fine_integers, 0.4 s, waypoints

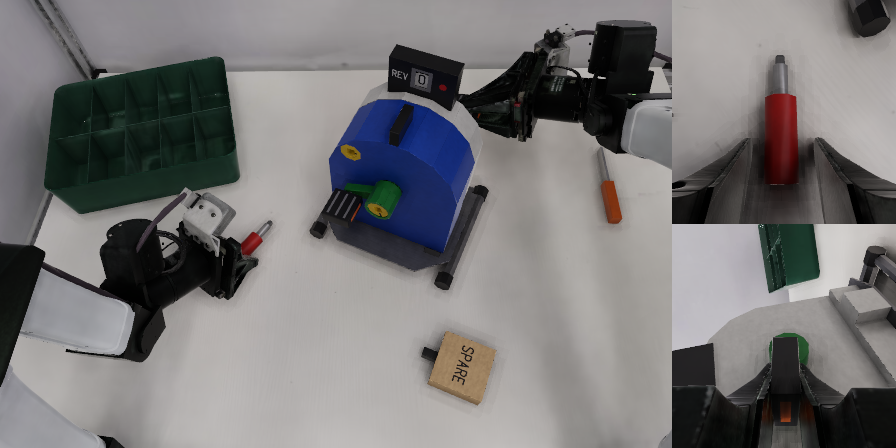R 487 -123 174, 39 89 -26, -10 -24 -97, 16. L 339 204 19, 73 -53 -42, -58 -81 2, 43. Camera -3 6 703, 50 7 -86, 4 -100 -5
48668,-12333,17394,-18033,3760,-2870,1594,33886,20398,1893,22851,-7241,14440,4317

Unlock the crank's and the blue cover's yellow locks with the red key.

48668,-12331,17399,-18048,3773,-2879,372,33446,20208,1623,22789,-7374,14240,4558
